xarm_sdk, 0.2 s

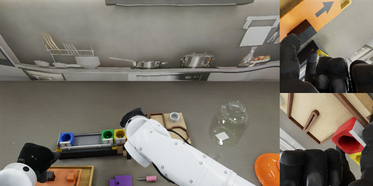R 510 11 80, 0 0 -100, -99 -14 0, 40, tips -26 -124 179, -27 -183 179, -13 -137 112, 2 -131 102, 13 -132 90. L 364 269 88, 6 -1 -100, 100 6 6, 32, tips -2 130 184, -4 177 182, 2 139 117, 13 138 107, 27 128 86. Camera 73 -8 682, 73 0 -68, 1 -100 1
right.set_servo_cartesian([509.8, 10.6, 79.5, 179.9, 0.2, -82.0])
right.set_gripper_position(365)
right.move_thumb(-26.1, -124.3, 178.5)
right.move_index(-26.8, -183.2, 178.6)
right.move_middle(-13.0, -136.6, 112.2)
right.move_ring(1.5, -130.9, 102.4)
right.move_little(12.8, -132.0, 90.2)
left.set_servo_cartesian([363.8, 268.9, 88.3, 176.8, 0.5, 93.4])
left.set_gripper_position(289)
left.move_thumb(-2.1, 130.1, 183.5)
left.move_index(-3.7, 176.7, 181.9)
left.move_middle(2.1, 139.2, 117.0)
left.move_ring(13.1, 138.1, 106.6)
left.move_little(26.7, 128.3, 86.4)

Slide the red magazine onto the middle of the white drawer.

right.set_servo_cartesian([508.4, 19.8, 78.6, 179.8, 0.1, -82.1])
right.set_gripper_position(0)
right.move_thumb(-26.2, -124.4, 178.5)
left.set_servo_cartesian([363.7, 268.9, 88.3, 176.8, 0.5, 93.4])
left.set_gripper_position(310)
left.move_thumb(-1.9, 130.2, 183.5)
left.move_index(-3.3, 176.0, 181.7)
